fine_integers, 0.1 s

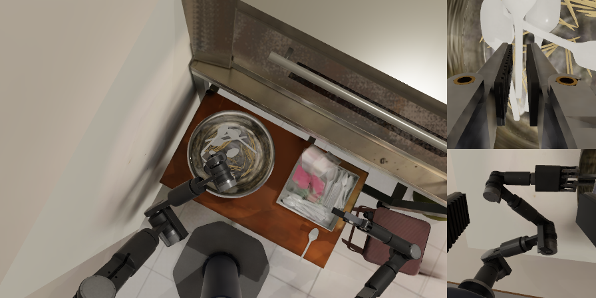R 544 -174 219, -1 98 21, -1 21 -98, 72. L 496 281 76, 0 0 -100, 97 -23 0, 10. Camera 453 240 1517, 8 3 -100, 46 -89 1
54433,-17427,21917,-13562,27,145,7249,49606,28090,7634,24645,19443,64,1018

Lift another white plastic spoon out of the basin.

54430,-17417,21924,-13566,26,149,7480,49387,27715,7151,24703,19437,54,1058
